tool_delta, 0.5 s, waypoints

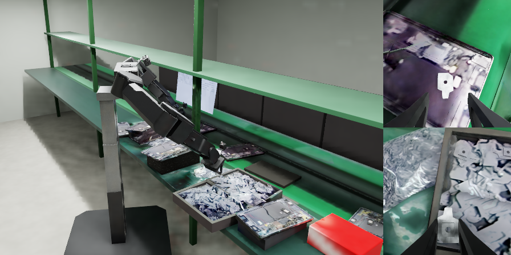R 128 757 1457, 36 85 38, 72 0 -69, 24. L -51 769 2202, 60 74 -30, -45 0 -89, 45. Camera 842, 0 34 94, 100 0 0

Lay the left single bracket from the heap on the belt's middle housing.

R509503490499503500495 L500500500500500500501
